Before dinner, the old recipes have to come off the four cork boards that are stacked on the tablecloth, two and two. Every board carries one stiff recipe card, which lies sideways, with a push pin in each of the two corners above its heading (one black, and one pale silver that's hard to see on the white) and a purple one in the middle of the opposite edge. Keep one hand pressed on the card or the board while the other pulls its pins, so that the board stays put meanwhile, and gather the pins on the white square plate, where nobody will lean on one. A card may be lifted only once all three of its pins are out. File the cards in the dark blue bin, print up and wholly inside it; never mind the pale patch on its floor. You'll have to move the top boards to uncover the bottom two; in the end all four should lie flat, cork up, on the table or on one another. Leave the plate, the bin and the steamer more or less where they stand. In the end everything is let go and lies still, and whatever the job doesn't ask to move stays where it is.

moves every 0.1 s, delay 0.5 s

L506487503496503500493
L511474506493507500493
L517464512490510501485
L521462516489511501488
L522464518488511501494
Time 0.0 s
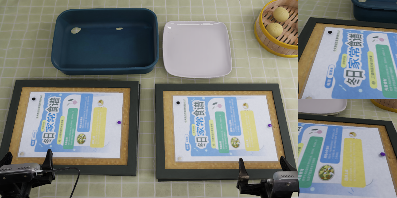C566 R572689292499539592600493504098 L422687296497538592600496505098

L517476513492508501500
L519480516492508501489
L522481520490508501489
L524476525489509502494
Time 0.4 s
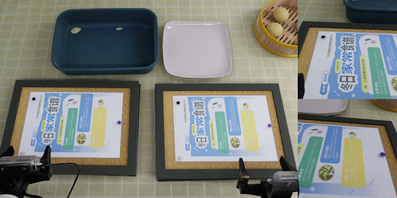C566 R572689292499539592600493504098 L425678298504547588600498497082

L517480519493506502500
L520485520493506502490
L526488522491508502490
L530486527490509502494
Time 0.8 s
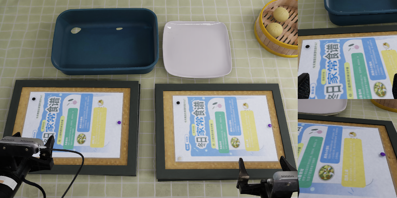C566 R572689292499539592600493504098 L432670303513556582599498486071

L522489521493507502500
L525492520493508502490
L530495521491508502490
L536495525490509502494
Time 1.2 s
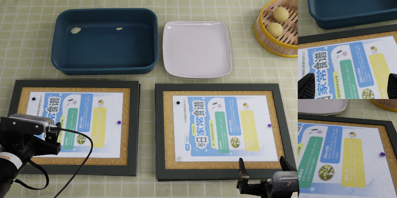C566 R572689292499539592600493504098 L439664310517563576598499478062

L528497519493507502500
L529501518493507502491
L533503518493508502491
L539503522492509503495
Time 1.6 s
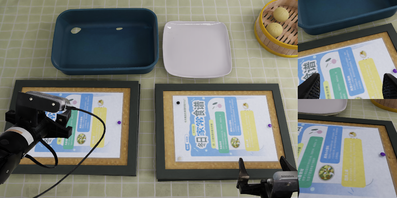C566 R572689292499539592600493504098 L446660317521570569595501470053

L530503516494507502500
L531506514493507502492
L534509514493508502492
L541511516492509503495
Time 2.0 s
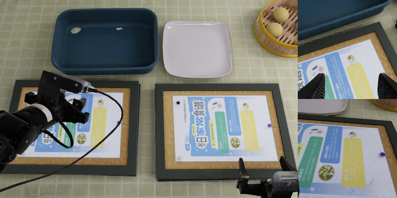C566 R572689292499539592600493504098 L456660324523576561593502463044

L532508511494507502500
R502498501496501500493 L532510510494507502492
R503495501492502500493 L535513509494507502492
R505492502489503500500 L541516511493508503500
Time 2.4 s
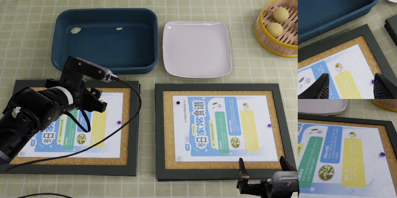C566 R572689292499539592600493504098 L466662330524581553589502455037

R504490502492503500500 L532513507494506502500
R505491504491503500492 L531515505494506503493
R505491506489504500492 L534517504494507503493
R506490508487504500500 L540520505494508503500
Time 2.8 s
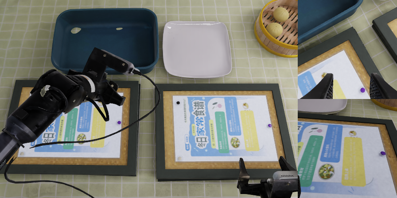C566 R572690292500543591600494503092 L477665334525585546586503449030

R505491506491503500500 L531516502495506502500
R504493508490502500491 L531518500495506502492
R505494510489503500491 L533520499494507503492
R506493512487503500500 L538524499494508503500
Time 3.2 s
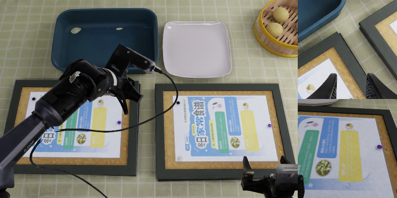C566 R574688293502553585600495500085 L487671337525589539582503443023

R505494509491503500500 L529520497495506503500
R506496511490503500492 L529521495495506503494
R507498513488504501492 L531523494495506503494
R508497516487504500500 L536526494494507503500
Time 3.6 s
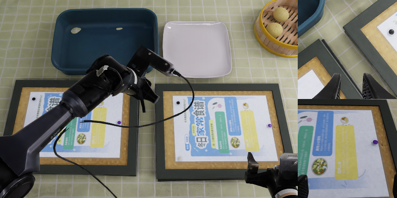C566 R575686295504563578600496497076 L497677338524591534578503437016

R506497512490503500500 L527521493495506502500
R506499513490503501492 L526522491495506503500
R508502515489504501492 L528524490495506503500
R509503518487504501495 L533529488495507503500
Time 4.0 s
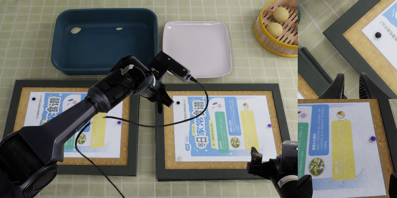C566 R577685298506572569600497494069 L506684338522594528573503432010

R506501514490502501500 L525523489495506503500
R508505518488504502492 L523525488495506503490
R511510523484505502492 L523527488496506503490
R509508519487504501500 L518521490497504502500
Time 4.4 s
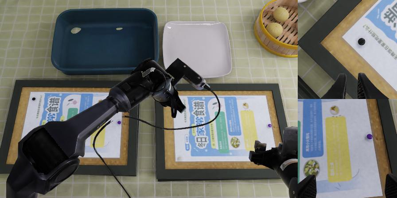C566 R579686302508580559599498490061 L515692336520595522569502427010

R511512520486504502492 L511519492497503501500
R514518522484505503492 L506516495
R515522524482505503488 L504513497
R513522521484505503491 L503512497
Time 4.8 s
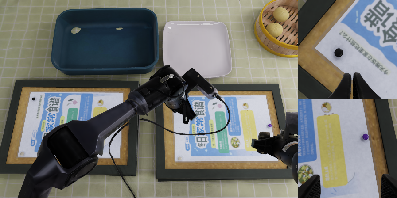C566 R581688308507588547599499486053 L522701334517597517564502423000

R511520517487504503500 L503511497
R508515512490503502500 L503509497
R507512509492502502494 L503508497
R506510507494502501494 L503507497
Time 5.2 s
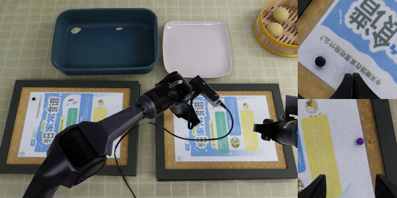C566 R586694314506595530598500480041 L524706332516598515562502422000

R505509506495502501500 L503507497
R504508506495501501500 L502507497
R504507505495501501500 L502507497
R505506505496501501500 L502508497
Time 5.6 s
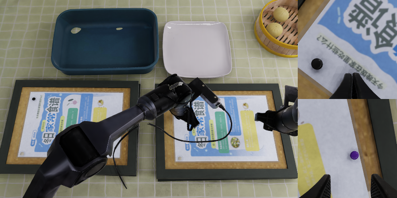C566 R588700319504598517597500477034 L524708332516598515562502422000

R505507504496502501500 L502509496
R504505504496501501500 L502509496
R502503503 L501509496
R501500502 L501509496
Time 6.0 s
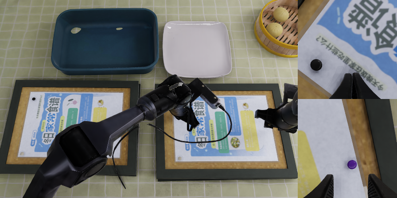C566 R590703321503599513597500476031 L524709332516597515562502422000

L501509496
L501509496
L501509496
L501508496
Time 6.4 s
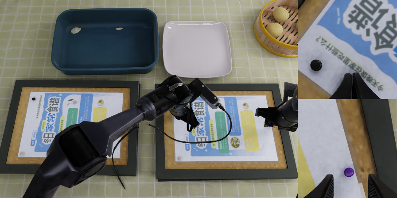C566 R591705322503600509597500475031 L524709332517597516562502422000

L501508497
L501507497
L501507497
L501507497
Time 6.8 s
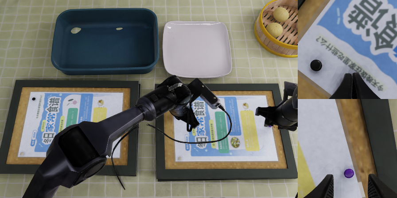C566 R591705322502600509597500475031 L524709332517597516562502422000

R500503499 L501507496
R500506499 L501507497
R500506499 L501507497
R500508497 L500507496
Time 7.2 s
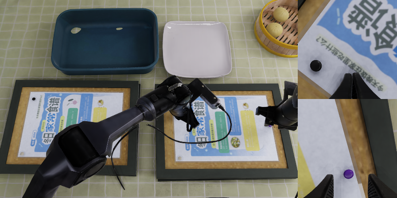C566 R591705322502600508597500475031 L525709332517597516562502422000

R499510498 L500507497
R499508499 L500507497
R500509499 L500507496
R500510499 L500507496
R500509499 L500507496
R500509500 L500507496
R499510500 L500507496
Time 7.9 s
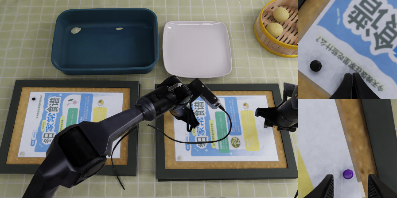C566 R591707321502600507597500474031 L525709332518597516562502422000

R499511500 L500507496
R499512499 L500507496
R500500500 L500507497
R500500500 L500507497
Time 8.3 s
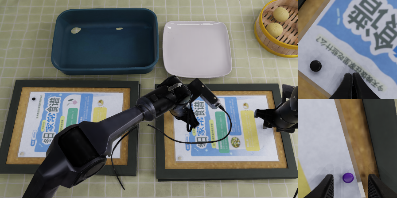C566 R591709321502600507597500474031 L525709332518597516562502422000

L500507497
L500507497
R500503500 L500507497
R500505500 L500507497
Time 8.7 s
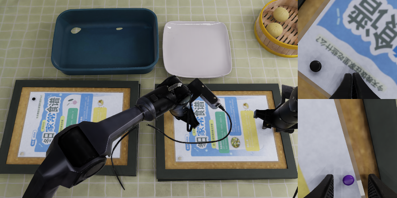C566 R591709321502600507597500474031 L525709332518597516562501422000

R500504500500500500469 L500507497
R500504500500500500469 L500507497
R501504499500500500483 L500507497
R500504499499500499492 L500507497
R500504499499499499492 L500507497
R500504499499499499492 L500508497
R501504499 L500507496
R501504499 L500507496
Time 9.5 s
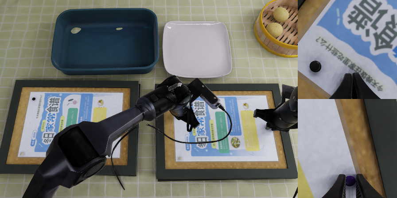C566 R591709322501600508596501473009 L525709332518597516562501422000

R501503499 L500508497
R501503499 L500508496
R501503499 L500507497
R501503499 L500507497
R500503499 L500507496
R500503499 L500507496
R501498499 L500507497
R501493499 L500507497
R501487499 L500507496
R500481499 L500507496
R501477500 L500508496
R501476500 L500507497
R499477516503498499492 L500507497
R496479530505496499492 L499507496
R492481541506495499492 L499507497
R489485543505494499492 L500507497
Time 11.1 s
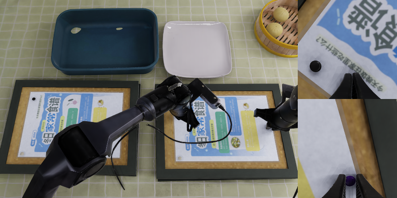C566 R591708321501600506596501474009 L525709332518597516562501422000

R487487542504494499492 L499507497
R490489530503495500492 L499507497
R488489530503495500492 L500507497
R486489533504495500492 L499507497
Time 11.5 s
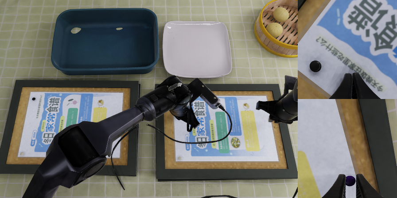C566 R591702329502599511597500476009 L525709332518597516562501422000

R482488539505494500492 L499507496
R485489529504495500492 L500507496
R483490529504495500492 L499507497
R481490532504494500492 L499507497
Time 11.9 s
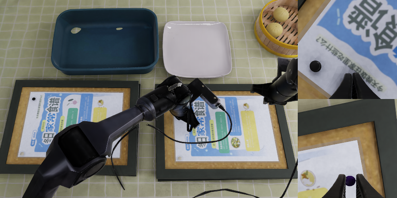C566 R588701341502599515598500481009 L525709332518597516562501422000

R477490537504493500492 L499507497
R481490528503495500492 L499507497
R479491527504494500492 L499507497
R477492528504494500492 L499507497
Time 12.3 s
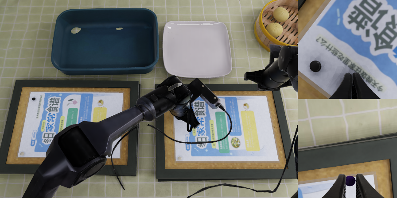C566 R584700352502598519599501487009 L525709332518597516562501422000

R473493534505493500492 L499507497
R478493525504494500492 L499507497
R476494524504494500492 L499507497
R472494525504494500492 L499507497
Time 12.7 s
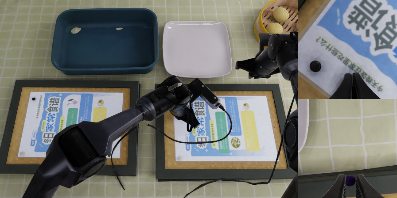C566 R579700363501598522600501492009 L525709332518597516562501422000

R468495529505493500492 L499507497
R474494521503494500492 L499507497
R473496519503494500492 L499507497
R470497520504494500492 L499507497
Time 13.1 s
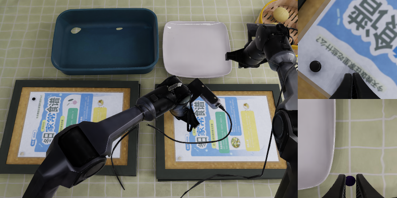C566 R572701373500597526600501498009 L525709332518597516562501422000

R465498523505493500492 L499507497
R470497517504494500492 L499507497
R474498513503494500492 L499507497
R478498511503495500492 L499507497
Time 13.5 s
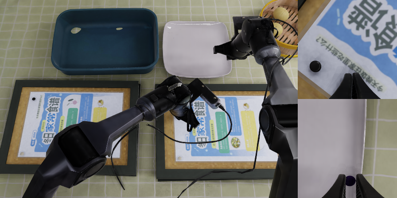C566 R564703381498596529600501504009 L525709332518597516562501422000

R480498511503496500492 L499507496
R481497508503496500492 L499507497
R484495506502496500492 L499507497
R489492504502497500492 L499507497
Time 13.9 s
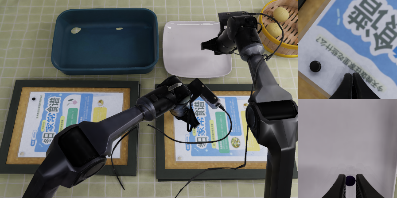C566 R555707388496595532599501510009 L525709332518597516562501422000

R493493504 L499507497
R496495503 L499507497
R496496503 L499507497
R496497503 L499507497
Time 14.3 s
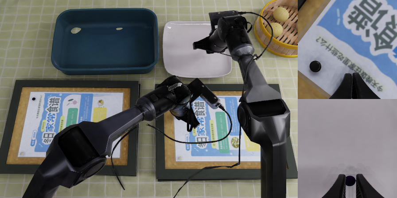C566 R550710391494594533599501514009 L525709332518597516562501422000

R496496504 L499507497
R496494504 L499507497
R496491503 L499507497
R496490503 L499507496
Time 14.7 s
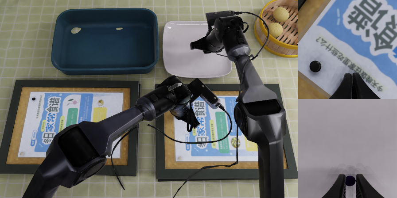C566 R549712392494594533599501514009 L525709332518597516562501422000

R496490502502499500527 L499507497
R497489502502499500527 L499507497
R497489501502499500520 L499507497
R497488501 L499507497
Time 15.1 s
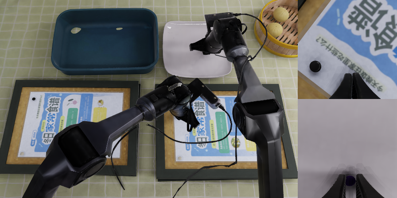C566 R549714393494594533599501514009 L525709332518597516562501422000

R497489501 L499507496
R498490501 L499507496
R499491501 L499507497
R500493501 L499507497
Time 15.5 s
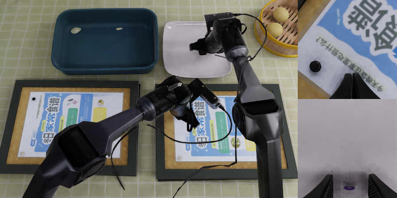C566 R548714393494594533599501514034 L525709332518597516562501422000

R500497501 L499507497
L499507497
L499507497
R501502499 L499507497
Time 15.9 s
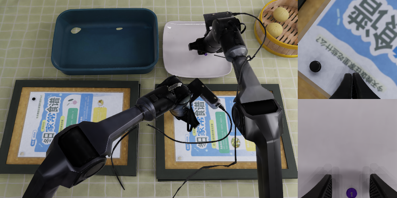C566 R548712393494594534599501515035 L525709332518597516562501422000

R501502499 L499507497
R500502499 L499507497
L499507496
L499507497
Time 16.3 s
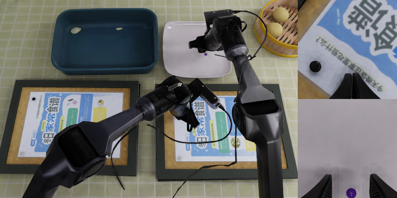C566 R548711394494593535599501515035 L525709332518597516562501422000

L499507497
L499507497
L499507497
R510496490498506501500 L499507497
R519490481496512503500 L499507496
R525484474495516504492 L499507496
R528480473497519505492 L499507497
R526483476498517504500 L499507497
R524487474498517504495 L499507497
R523489471497517504495 L499507497
R523490469497517504500 L499507497
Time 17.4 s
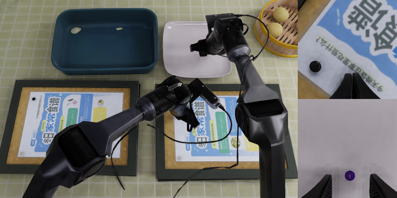C566 R550710387495595530600502508032 L525709332518597516562501422000

R523491468497517504495 L499507497
R522492466498517503495 L499507496
R521493464498517503500 L499507497
R514495476499512503500 L499507497
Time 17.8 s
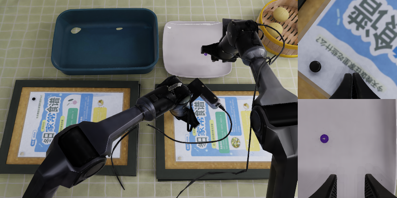C566 R558704376497597525599505490023 L525709332518597516562501422000

R514497476499512503495 L499507497
R514498471499512502495 L499507496
R515499464498515503500 L499507497
R512499474499512502500 L499507497
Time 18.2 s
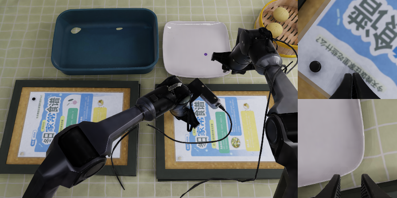C566 R564701363499598521596507473018 L525709332518597516562501422000

R512500474499512502500 L499502497
R512501470499512502500 L499497498499500501500
R513502463498514502500 L499492498
R510502472499512502500 L499492498
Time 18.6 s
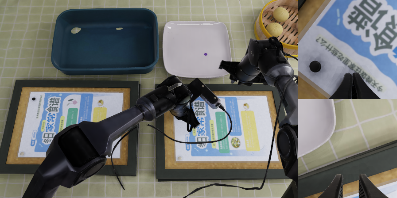C566 R568700352500598518592507461014 L525709332518597516562501422000

R510503472499512502494 L499488499
R510504469499512502494 L500483499
R511505463498514502500 L501478500501500499500
R508504472498511502500 L502478501
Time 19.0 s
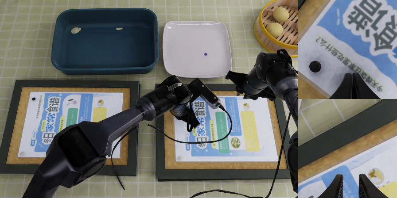C566 R571700341500599515586507450014 L525709332518597516562501422000

R507505472499511502500 L504476492502502498514
R506507468499511502500 L505473481501504499509
R507509462498513502500 L505471472501506499505
R505507473498511501500 L504476477501505499500
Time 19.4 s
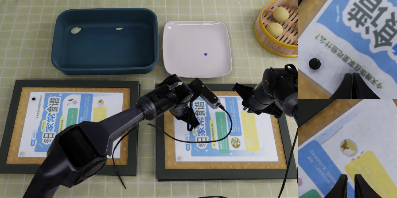C566 R573701330501599512580507440006 L524708331516598513562501422000

R503508481499509501495 L502481473500505500509
R502510486500507501495 L500484467500506501509
R503513486500507501500 L500485461499507502506
R503513492501505501500 L500488460499508502510
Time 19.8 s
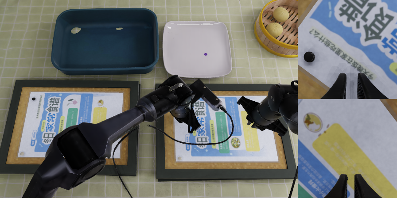C566 R575702318501600509573506432006 L525705327516598513560501420008

R502511497501504501500 L499491465499507502510
R501509501 L497493470499506502505
R501508502 L498492476500505502500
R500507502 L500490485501503500500
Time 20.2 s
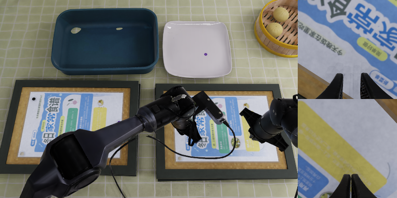C566 R575705311501600507568505427000 L525704316514599509554500416016

R500508501 L500490489501502500506
R500508501 L499490491501502500506
R500509500 L499490492
R500508500 L499490492501501500500
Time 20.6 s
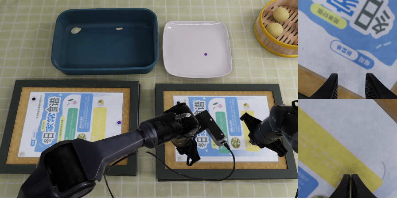C566 R576708310501600508567506426000 L523705305510599505547500412025

R500508500 L499490493501501499500
R500508500 L500490494502501499500
R500508500 L500490494502501499500
R501507500 L502489496
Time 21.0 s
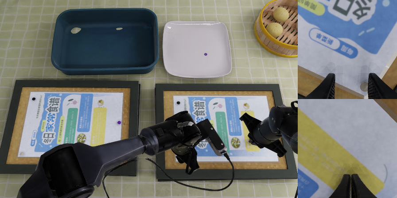C566 R576709310501600509567506426000 L522706300508600504544500410030

R501507500 L502488500
R500507500 L502487502502500498500
R500507500 L503487504502500498500
R500507500 L503487504502500498500
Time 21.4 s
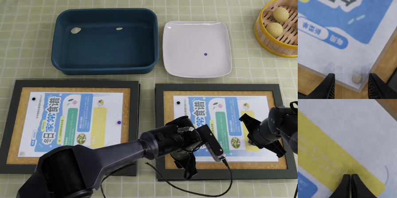C566 R576709310501600509567506426000 L521707297506600503543500410030

R500506500 L503486504502500498500
R501506500 L502488503502500498500
R501506500 L501491503
R500506500 L500496501
